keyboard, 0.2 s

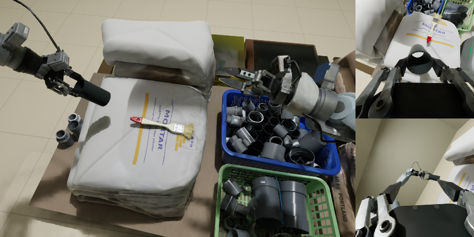R 105 368 359, -94 -9 32, 9 86 50, 94. L -302 532 454, 55 82 16, 21 5 -98, 57. Camera 1036, 0 84 54, 100 0 0

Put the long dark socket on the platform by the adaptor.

L> a120 r8 s18 k1 q5 j14 x41
